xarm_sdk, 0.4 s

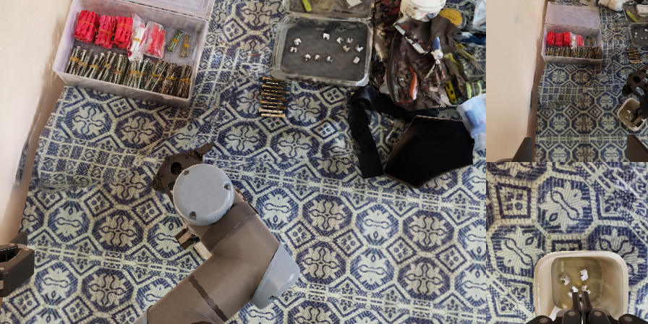R 465 81 65, 0 0 -100, 72 -69 0, 5. L 373 304 449, 48 0 -88, 0 -100 1, 87. Camera 336 11 1161, 22 3 -98, 15 -99 0
right.set_servo_cartesian([465.4, 81.4, 65.5, -180.0, 0.1, 46.2])
right.set_gripper_position(52)
left.set_servo_cartesian([373.0, 304.2, 448.7, 179.5, -28.7, 0.5])
left.set_gripper_position(846)

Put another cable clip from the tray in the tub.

right.set_servo_cartesian([458.9, 84.3, 63.8, -180.0, 0.2, 46.4])
right.set_gripper_position(0)
